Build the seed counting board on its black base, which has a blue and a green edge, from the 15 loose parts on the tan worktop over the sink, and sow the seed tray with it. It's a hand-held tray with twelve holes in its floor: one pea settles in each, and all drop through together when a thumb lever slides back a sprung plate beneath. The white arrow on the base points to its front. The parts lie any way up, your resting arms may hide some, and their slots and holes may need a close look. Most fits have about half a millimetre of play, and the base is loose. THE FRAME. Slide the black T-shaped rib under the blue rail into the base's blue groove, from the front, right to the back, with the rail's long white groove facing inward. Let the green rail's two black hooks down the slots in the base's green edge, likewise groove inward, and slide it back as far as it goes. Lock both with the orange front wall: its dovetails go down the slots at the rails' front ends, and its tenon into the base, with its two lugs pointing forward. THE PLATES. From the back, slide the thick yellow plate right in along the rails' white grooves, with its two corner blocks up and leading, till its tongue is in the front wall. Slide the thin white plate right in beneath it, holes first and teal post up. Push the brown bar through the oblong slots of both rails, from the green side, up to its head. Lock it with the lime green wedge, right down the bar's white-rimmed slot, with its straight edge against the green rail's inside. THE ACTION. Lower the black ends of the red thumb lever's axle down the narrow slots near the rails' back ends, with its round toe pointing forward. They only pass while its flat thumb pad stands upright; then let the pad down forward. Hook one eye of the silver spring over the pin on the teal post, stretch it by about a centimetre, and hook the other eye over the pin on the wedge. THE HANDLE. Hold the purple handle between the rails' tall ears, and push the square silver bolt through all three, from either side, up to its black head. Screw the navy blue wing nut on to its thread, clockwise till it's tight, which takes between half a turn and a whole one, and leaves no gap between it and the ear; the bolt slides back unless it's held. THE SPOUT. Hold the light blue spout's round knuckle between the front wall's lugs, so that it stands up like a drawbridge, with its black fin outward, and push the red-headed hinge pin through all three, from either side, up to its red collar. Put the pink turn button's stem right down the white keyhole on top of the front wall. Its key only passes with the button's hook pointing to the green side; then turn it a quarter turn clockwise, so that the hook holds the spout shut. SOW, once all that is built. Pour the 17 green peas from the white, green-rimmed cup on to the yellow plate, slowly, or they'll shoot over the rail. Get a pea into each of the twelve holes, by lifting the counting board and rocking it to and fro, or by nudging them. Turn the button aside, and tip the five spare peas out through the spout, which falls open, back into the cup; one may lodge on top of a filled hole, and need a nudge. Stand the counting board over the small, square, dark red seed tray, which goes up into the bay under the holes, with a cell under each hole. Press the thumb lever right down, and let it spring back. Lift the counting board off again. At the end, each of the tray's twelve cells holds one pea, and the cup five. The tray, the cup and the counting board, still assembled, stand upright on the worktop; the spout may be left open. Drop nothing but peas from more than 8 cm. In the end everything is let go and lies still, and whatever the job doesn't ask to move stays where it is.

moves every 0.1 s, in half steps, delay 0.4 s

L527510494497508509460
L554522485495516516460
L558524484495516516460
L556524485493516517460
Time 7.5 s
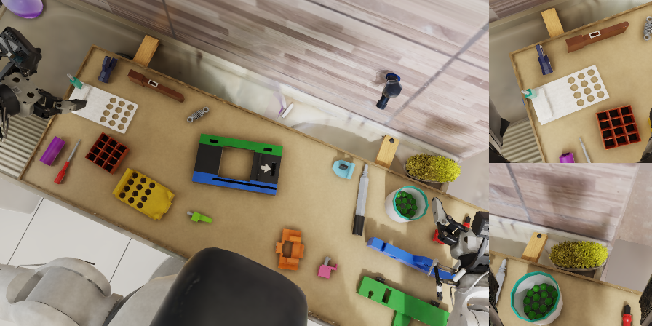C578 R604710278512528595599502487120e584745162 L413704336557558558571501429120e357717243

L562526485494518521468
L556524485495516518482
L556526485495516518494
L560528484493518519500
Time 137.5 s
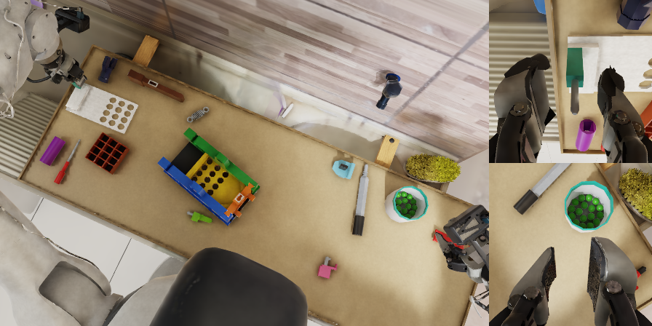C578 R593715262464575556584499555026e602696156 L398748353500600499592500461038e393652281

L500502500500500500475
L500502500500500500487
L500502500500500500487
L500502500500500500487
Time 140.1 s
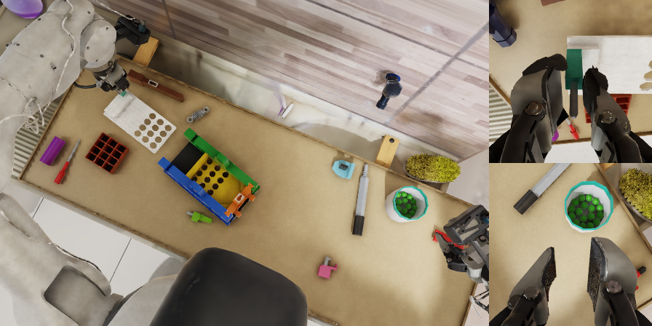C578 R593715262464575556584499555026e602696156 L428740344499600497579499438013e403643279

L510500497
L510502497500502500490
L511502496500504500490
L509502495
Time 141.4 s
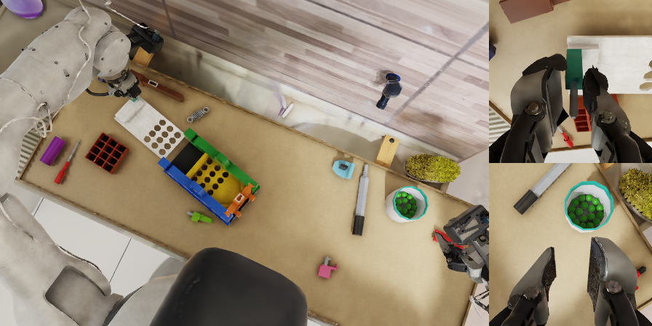C578 R593715262464575556584499555026e602696156 L433743342499600498576500435013e405642279

hold
L501500496
L501500491502498501490
L501498491
L499498498
hold
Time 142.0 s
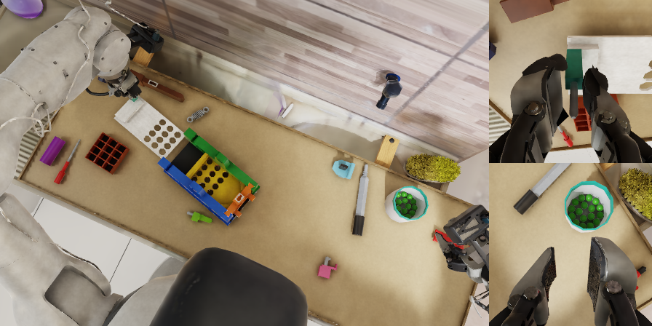C578 R593715262464575556584499555026e602696156 L433743342499600498576499435013e404643279

hold
hold
hold
hold
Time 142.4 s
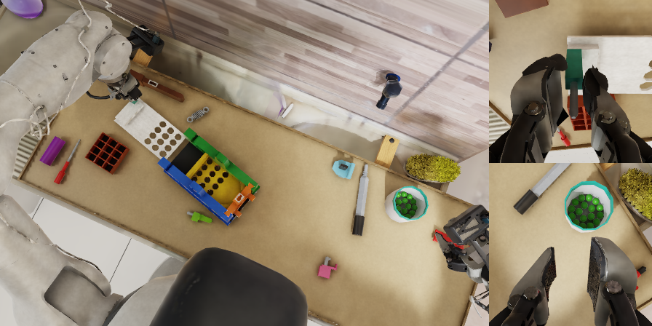C578 R593715262464575556584499555026e602696156 L433743341499600499577500436013e404642278

L500498500
L502500499
L502500499
hold
hold
L500500500498500499490
L502500499
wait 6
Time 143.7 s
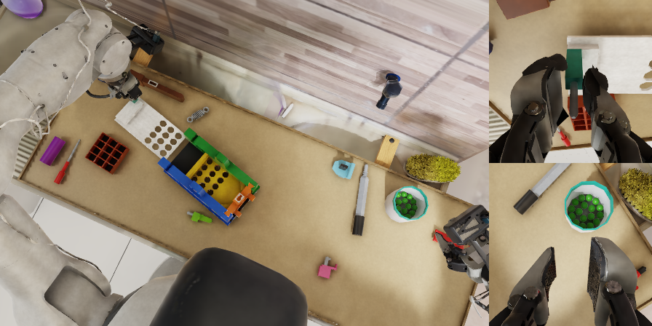C578 R593715262464575556584499555026e602696156 L434742341499600499577500436013e404642278

hold
L502498499
L503498497
L503500497
L505500496
L507496496
L507492496
L509494495
L508496493
L510498493
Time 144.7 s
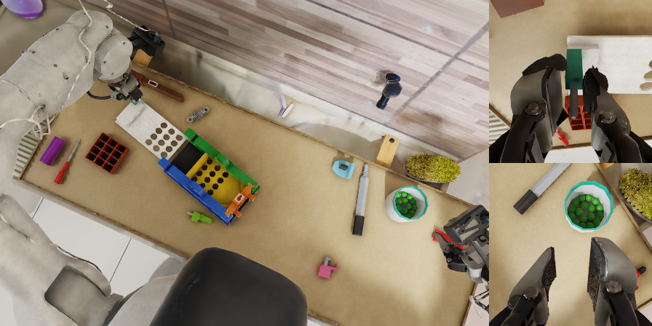C578 R593715262464575556584499555026e602696156 L434743340499600498577499436013e404642278

L510498493
L507498496
L507498496
L509498495
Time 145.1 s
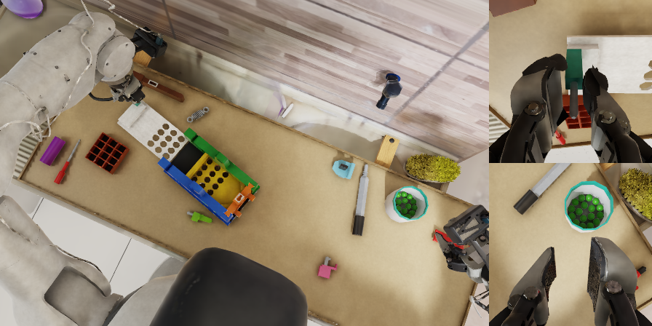C578 R593715262464575556584499555026e602696156 L435742339499600498577499436013e404641278

L507498496
hold
hold
hold
